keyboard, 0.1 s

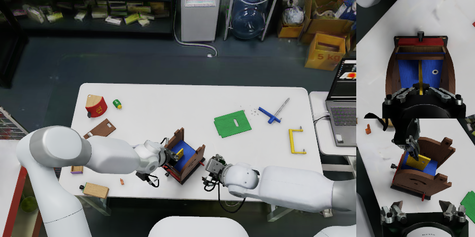R 94 1142 371, -27 87 41, 44 -27 86, 77. L -27 1196 444, 35 87 36, -74 2 68, 6. Camera 1338, -2 89 46, 100 2 0

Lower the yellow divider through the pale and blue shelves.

L> f2 x6
